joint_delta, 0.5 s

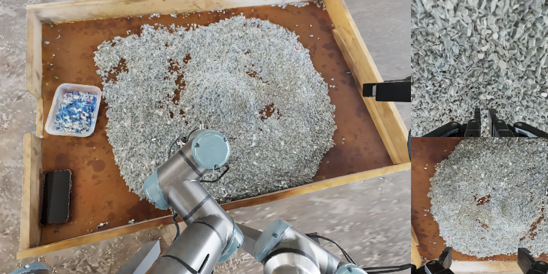R joints 45 -126 110 -96 -69 -41, 382 -367 424, 50 0 -87, 0 100 0, 88. L joints 30 -72 121 -151 -71 -57, 460 -51 44, 38 0 -93, 1 100 0, 14. Camera 252 19 730, 28 -14 -95, -20 -98 9

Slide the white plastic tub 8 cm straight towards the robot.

L644457427638447421516
